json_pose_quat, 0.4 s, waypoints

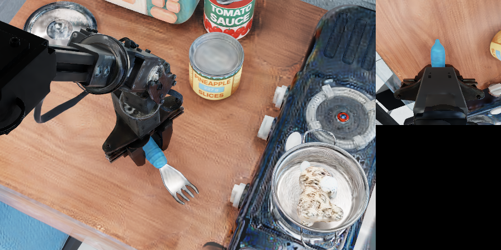R 269 9 43, 1 0 -100, 92 -39 0, 21. Camera 22 -177 666, 41 22 -88, 47 -88 0
{"arm": {"position": [0.269, 0.009, 0.043], "rotation": [0.000, 0.834, 0.552, 0.004], "gripper": 0.021}}

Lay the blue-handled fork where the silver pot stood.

{"arm": {"position": [0.252, 0.067, 0.044], "rotation": [0.002, 0.836, 0.549, 0.000], "gripper": 0.000}}
